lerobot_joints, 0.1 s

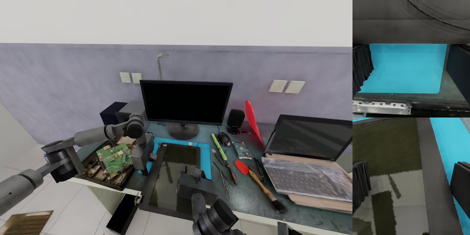R joints 140 -106 -121 -98 -42 95 63, 540 -84 34, 84 -8 -53, -19 -97 -17, 72. L joints 0 73 -30 -79 -70 98 22, 582 146 19, -1 -3 -100, -99 17 1, 72. Base. Camera 210 1 578, 83 0 -56, 0 -100 0
{"right_j1.pos": 140.5, "right_j2.pos": -106.4, "right_j3.pos": -121.5, "right_j4.pos": -98.2, "right_j5.pos": -42.0, "right_j6.pos": 94.6, "right_j7.pos": 63.3, "right_grip.pos": 100, "left_j1.pos": 0.3, "left_j2.pos": 73.0, "left_j3.pos": -30.0, "left_j4.pos": -79.0, "left_j5.pos": -70.2, "left_j6.pos": 98.0, "left_j7.pos": 22.0, "left_grip.pos": 99, "forward.pos": 0.0, "left.pos": 0.0, "turn_left.pos": 0.0}

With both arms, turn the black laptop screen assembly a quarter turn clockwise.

{"right_j1.pos": 142.9, "right_j2.pos": -104.2, "right_j3.pos": -124.3, "right_j4.pos": -98.6, "right_j5.pos": -38.7, "right_j6.pos": 97.3, "right_j7.pos": 66.0, "right_grip.pos": 99, "left_j1.pos": 0.5, "left_j2.pos": 73.1, "left_j3.pos": -30.0, "left_j4.pos": -79.1, "left_j5.pos": -70.1, "left_j6.pos": 97.6, "left_j7.pos": 21.9, "left_grip.pos": 99, "forward.pos": -0.1, "left.pos": 0.1, "turn_left.pos": 0.0}
